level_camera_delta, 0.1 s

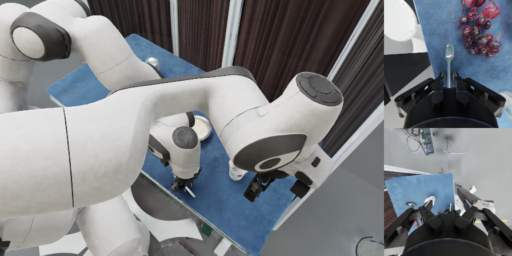R 174 595 253, -2 100 -1, -68 -2 -73, 85. L -14 922 384, 0 100 0, 75 0 66, 22. Camera 942, 1 82 57, 100 -1 0

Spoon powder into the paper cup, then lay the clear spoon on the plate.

L500500500500500500498
